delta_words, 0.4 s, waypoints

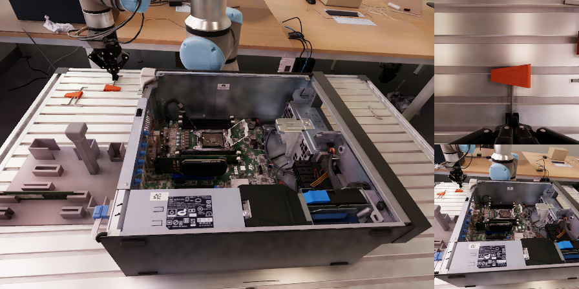R -319 469 747, 0 100 2, -100 0 -7, 2. Camera 484, 5 73 69, 100 -7 0

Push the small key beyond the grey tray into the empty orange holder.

R left 1 up 1 near 3 tipaway 0 close 2
